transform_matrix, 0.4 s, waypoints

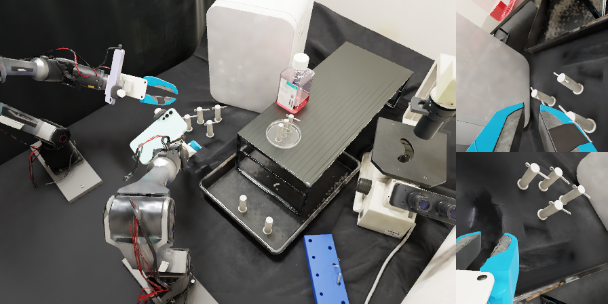R 272 -16 67, 52 44 -73, 85 -27 45, 29. L 343 124 159, 70 -60 -38, -63 -27 -73, 13. Camera -108 -562 904, 44 44 -79, 71 -71 0
right matrix: 0.001 0.853 0.522 0.272 0.855 -0.272 0.442 -0.016 0.519 0.446 -0.729 0.067; gripper: 0.029
left matrix: -0.332 -0.629 0.703 0.343 -0.752 -0.273 -0.600 0.124 0.569 -0.728 -0.383 0.159; gripper: 0.013

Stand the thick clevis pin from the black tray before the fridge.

right matrix: -0.183 0.844 0.503 0.261 0.954 0.028 0.299 -0.075 0.238 0.535 -0.811 0.080; gripper: 0.030
left matrix: -0.503 -0.533 0.681 0.345 -0.741 -0.140 -0.657 0.119 0.445 -0.835 -0.325 0.177; gripper: 0.014
